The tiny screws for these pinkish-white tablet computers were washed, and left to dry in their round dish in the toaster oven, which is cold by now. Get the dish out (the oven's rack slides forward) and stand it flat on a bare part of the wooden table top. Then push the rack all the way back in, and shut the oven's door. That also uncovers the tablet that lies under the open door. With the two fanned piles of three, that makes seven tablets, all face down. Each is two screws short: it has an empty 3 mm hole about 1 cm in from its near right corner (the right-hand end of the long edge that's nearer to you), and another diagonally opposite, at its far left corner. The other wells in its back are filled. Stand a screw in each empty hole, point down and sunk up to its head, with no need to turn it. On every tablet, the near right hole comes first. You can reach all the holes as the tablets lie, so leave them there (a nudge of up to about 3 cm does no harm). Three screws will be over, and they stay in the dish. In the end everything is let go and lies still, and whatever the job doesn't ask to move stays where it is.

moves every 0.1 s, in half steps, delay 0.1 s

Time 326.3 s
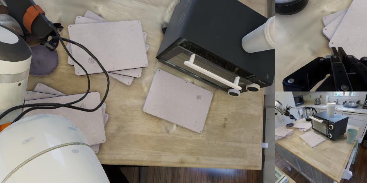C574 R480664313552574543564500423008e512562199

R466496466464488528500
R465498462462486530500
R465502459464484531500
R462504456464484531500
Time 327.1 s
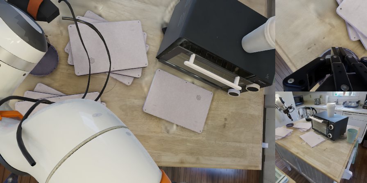C574 R468664304522596519575495435008e522559203

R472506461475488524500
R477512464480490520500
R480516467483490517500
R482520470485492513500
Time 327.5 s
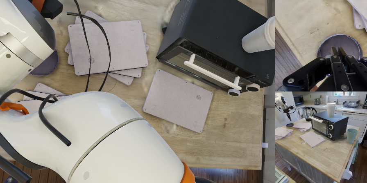C574 R465664301511599510579498439008e526558204

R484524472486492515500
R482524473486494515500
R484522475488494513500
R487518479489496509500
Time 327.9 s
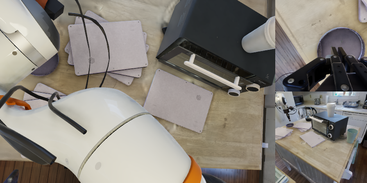C574 R462665298504600504582500443008e528559206

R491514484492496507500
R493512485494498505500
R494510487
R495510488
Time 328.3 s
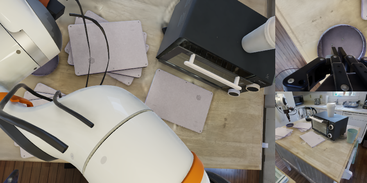C574 R462666297501600502583500444008e529560206

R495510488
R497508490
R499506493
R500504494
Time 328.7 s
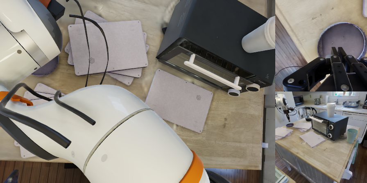C574 R461667297500600501583500444008e529560206

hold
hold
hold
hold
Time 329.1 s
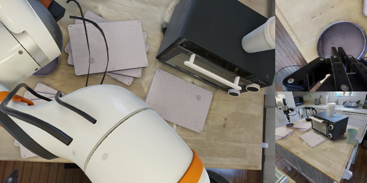C574 R461668296499600500583500444008e530560207

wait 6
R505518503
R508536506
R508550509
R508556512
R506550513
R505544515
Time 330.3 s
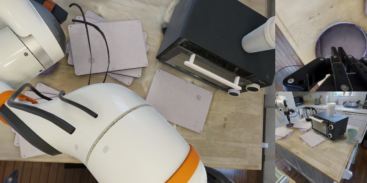C574 R462673296499600499583501444008e530562207

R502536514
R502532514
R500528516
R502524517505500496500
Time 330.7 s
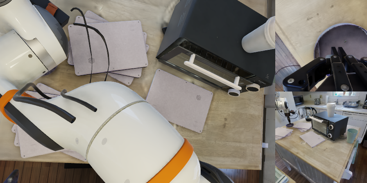C574 R462677295498600498582501443008e530564209

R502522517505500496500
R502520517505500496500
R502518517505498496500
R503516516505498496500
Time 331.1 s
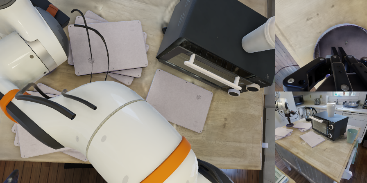C574 R462678295498600498582501443008e530565209

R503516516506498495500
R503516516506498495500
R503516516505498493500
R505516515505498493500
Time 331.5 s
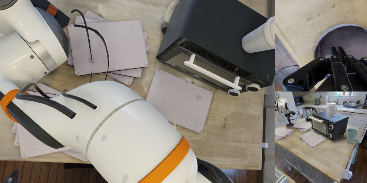C574 R462679295497600499582502443008e530565209

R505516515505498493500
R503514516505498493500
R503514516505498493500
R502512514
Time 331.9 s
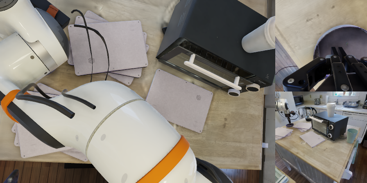C574 R462680296498600499583501444008e530565209

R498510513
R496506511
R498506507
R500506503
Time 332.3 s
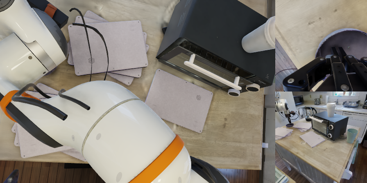C574 R462681297500600501584500445008e529566209

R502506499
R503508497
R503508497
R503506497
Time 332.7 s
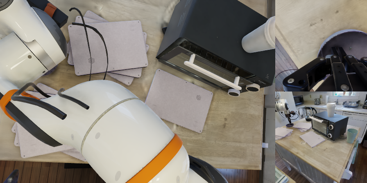C574 R462681298500600501583501444008e528567209

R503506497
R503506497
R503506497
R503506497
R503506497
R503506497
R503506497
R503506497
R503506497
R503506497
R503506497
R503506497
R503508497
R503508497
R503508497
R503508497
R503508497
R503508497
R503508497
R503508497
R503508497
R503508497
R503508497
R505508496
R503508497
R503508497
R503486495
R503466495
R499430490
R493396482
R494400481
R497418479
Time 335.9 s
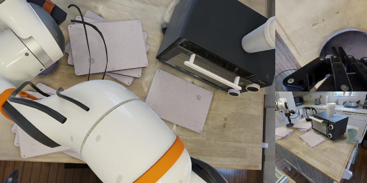C574 R461676299500600502583501444008e528566209

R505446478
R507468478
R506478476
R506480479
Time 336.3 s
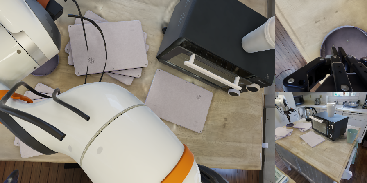C574 R460670298501600502583501444008e529563207

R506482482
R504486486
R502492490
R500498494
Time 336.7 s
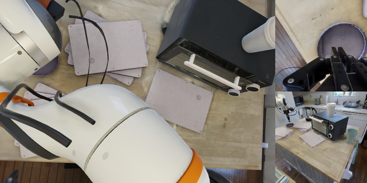C574 R461667296501600501583500444008e530560207

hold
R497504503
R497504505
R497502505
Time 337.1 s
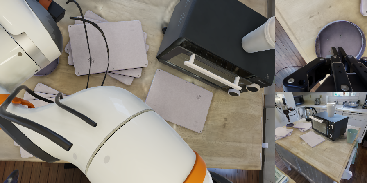C574 R461667295501600500583500444008e530559206

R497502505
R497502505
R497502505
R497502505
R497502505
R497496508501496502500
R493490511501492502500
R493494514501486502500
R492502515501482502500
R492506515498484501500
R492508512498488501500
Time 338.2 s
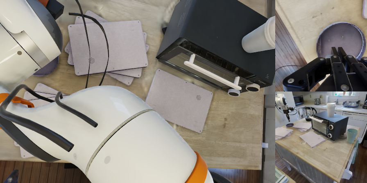C574 R461666296500600501586500449008e530559206

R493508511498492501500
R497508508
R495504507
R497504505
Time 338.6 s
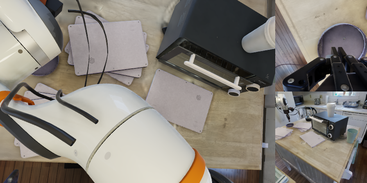C574 R461667297499600501588501452008e530561207

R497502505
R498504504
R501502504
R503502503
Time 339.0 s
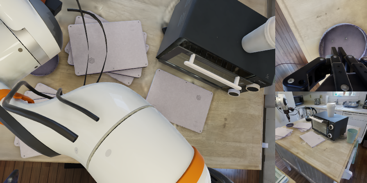C574 R460667297499600500588501452008e530561207

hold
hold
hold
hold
